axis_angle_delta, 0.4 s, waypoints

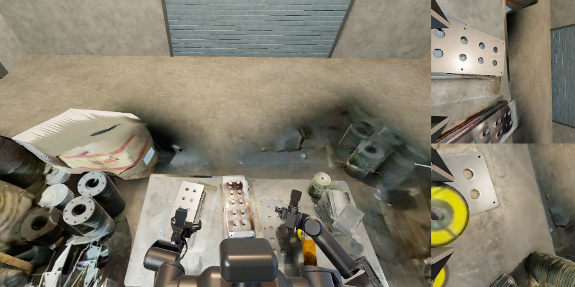R 422 -299 103, 48 -18 -86, -34 -94 1, 87. L 353 223 177, 79 -13 -60, -15 -99 2, 107. Camera -83 76 1264, 65 2 -76, 2 -100 0

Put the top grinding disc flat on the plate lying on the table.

right position: -3.7 4.2 -6.7; rotation: 0.38 0.22 0.90 1.6; gripper: 7.4
